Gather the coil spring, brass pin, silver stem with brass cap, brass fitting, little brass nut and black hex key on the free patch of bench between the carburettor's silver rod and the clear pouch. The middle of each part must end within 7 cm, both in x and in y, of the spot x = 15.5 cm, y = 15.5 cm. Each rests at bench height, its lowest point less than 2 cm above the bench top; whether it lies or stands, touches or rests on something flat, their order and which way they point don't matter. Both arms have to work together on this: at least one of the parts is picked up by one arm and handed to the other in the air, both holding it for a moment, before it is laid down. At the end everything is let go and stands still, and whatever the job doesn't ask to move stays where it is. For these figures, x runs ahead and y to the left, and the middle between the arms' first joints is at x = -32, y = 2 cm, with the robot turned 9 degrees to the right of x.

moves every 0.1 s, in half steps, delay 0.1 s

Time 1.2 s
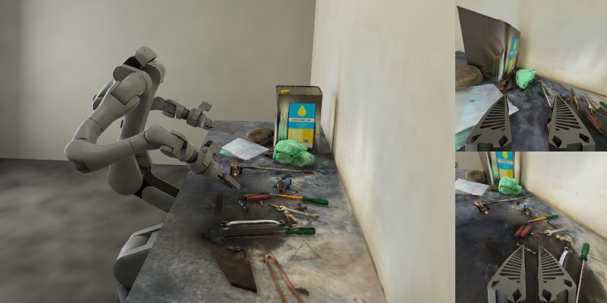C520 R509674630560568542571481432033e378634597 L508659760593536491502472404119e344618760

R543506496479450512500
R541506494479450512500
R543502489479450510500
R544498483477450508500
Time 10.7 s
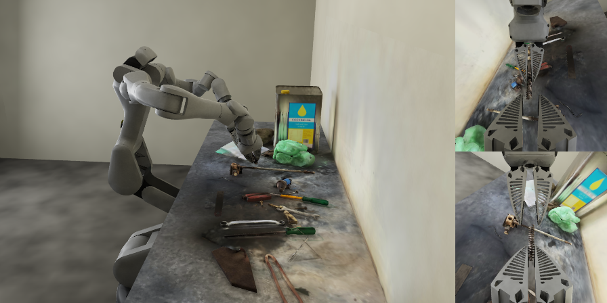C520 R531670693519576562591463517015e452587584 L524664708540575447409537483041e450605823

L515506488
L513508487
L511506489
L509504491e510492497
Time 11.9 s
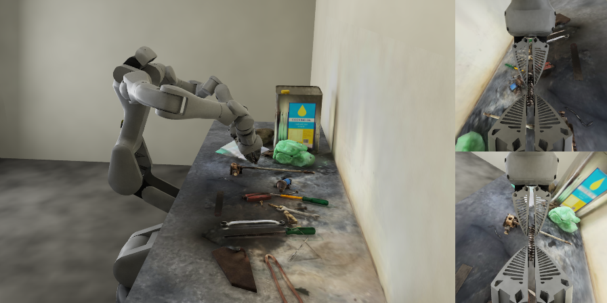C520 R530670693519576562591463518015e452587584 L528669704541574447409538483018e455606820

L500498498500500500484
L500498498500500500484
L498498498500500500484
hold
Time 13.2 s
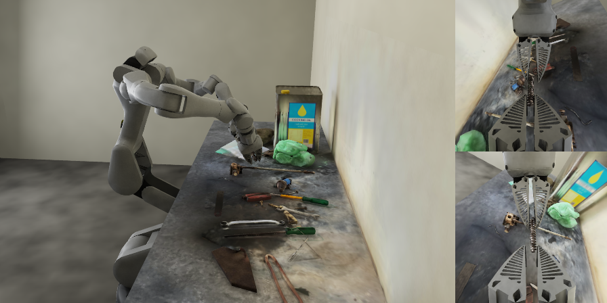C520 R531670689520579558594467512028e451586583 L529666708541572444409537481017e448604824

R503506416480538520495 L449558619490496523490
R501514410478542522500 L436566630487498529490e365530520
R504520406476544522500e517496510 L430572645485496531490e362558512
R502520408476542522500e525502515 L428576649481494532490e377552505
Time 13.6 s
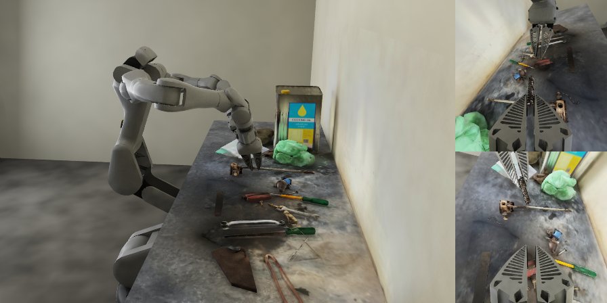C520 R531672672521589540598482488021e453582584 L525667728536570438407528477017e427599830

R487542410477544526500 L442580613481494530490
R495540415477542524500 L465572585484494522490
R496544421477542524500 L482576556486494517490
R498548427477542524500 L488584535489496513490
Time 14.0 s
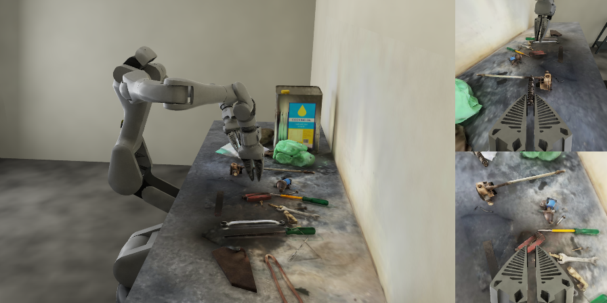C520 R530679655515597519591494460021e460582589 L516682749526567431404507472017e413606830

R494558441478538522500 L500562522491496507490
R493560453480536520500 L504542517496498504490e520498500
R489550469486526517500e538508542 L503532508e520490502
R492540481491516511500e527492531 L503528508
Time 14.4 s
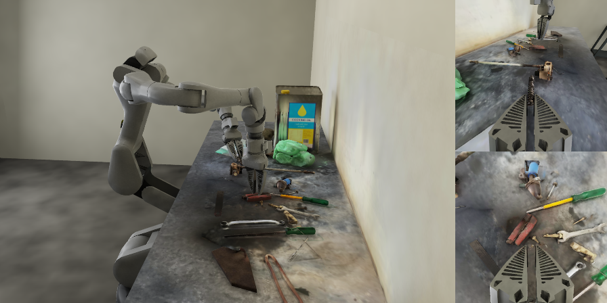C520 R529689643503600503578500437021e469587598 L514694753523565427405500470017e415609829

R513508493496508502500 L504514504
R510498499 L504504504
L502500504500498500514
L500500504500498500510
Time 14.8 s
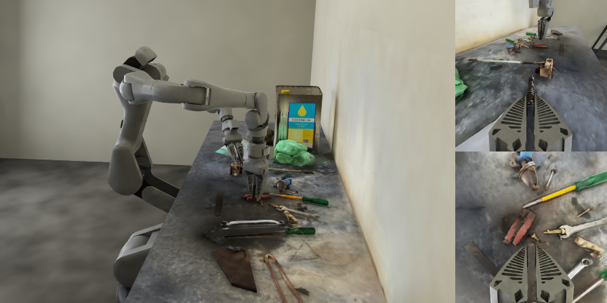C520 R529692642500600500574500433021e472586602 L515696753523564427405500470018e416609829

L498480504500500500509
Re502468500 L498458504e495468508
Re504462502 L488430521498488502500e457464510
R520486504 L480416538498478502500
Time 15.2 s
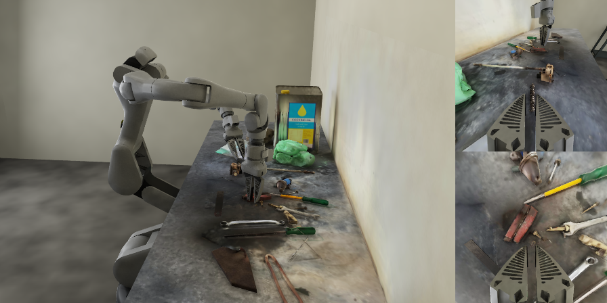C520 R528693641498600500574501433021e472584602 L517687754527563427405503468026e413606830

L463428564495472506500
R494504495 L464430591491470505500
R496504496e504460504 L469438599492470503500
R496502500e503452506 L475442600492472501500
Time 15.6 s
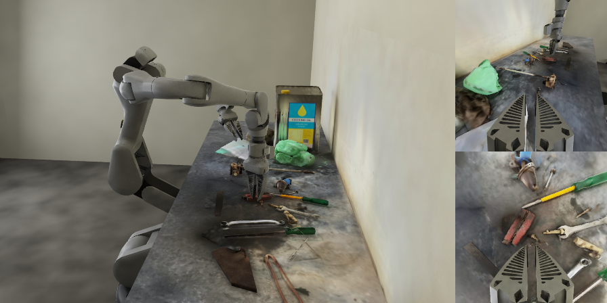C520 R528693641499600500574501433021e473582602 L514668770541560432413503450026e395602829

R519486506 L480460574494480503500e447474490
L484476553496484504500e466468496
R494504495 L489496529500492504500
R496504496e502476504 L493506509
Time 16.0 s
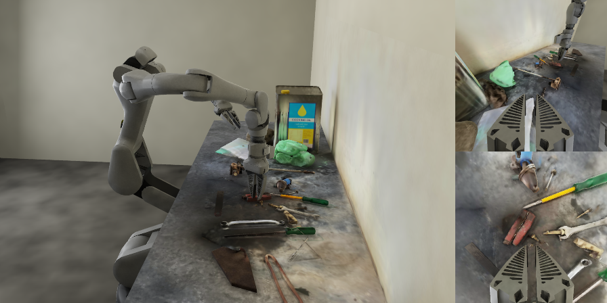C520 R530692642500600500574500433021e473577603 L512659783550557435421501439026e385599827

Re502478504 L496504502
R506494503 L498504502
R496502500 L498504502
R496502500 L498502502
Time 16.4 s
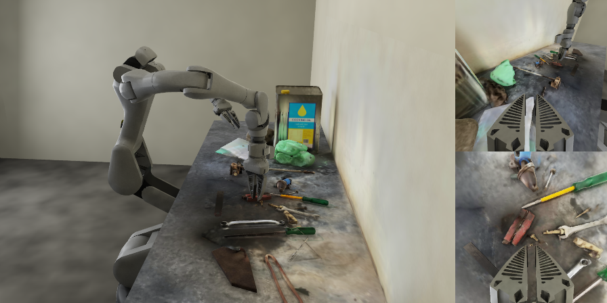C520 R530692642500600500574500433021e473575603 L511659783550558436421501439026e384599827

R496502498
hold
hold
hold
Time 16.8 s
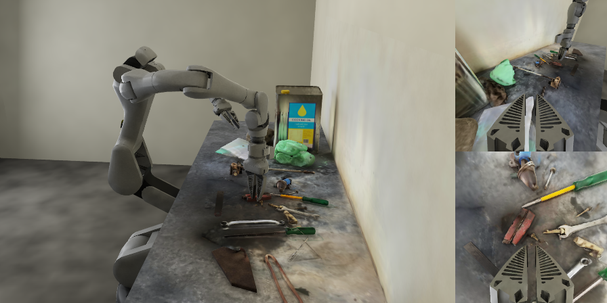C520 R530692641500600500574500433021e473575603 L511659783550558436421500439026e384599827

hold
R500512500
R502522500
R500526498
R500522496
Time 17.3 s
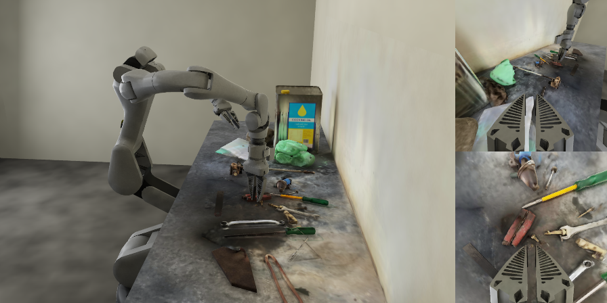C520 R530694642500600501574501433021e473575604 L511659784550558436421500439026e384599827

R501518494e503492506
R501516494e503488506
R512504503
R506506501
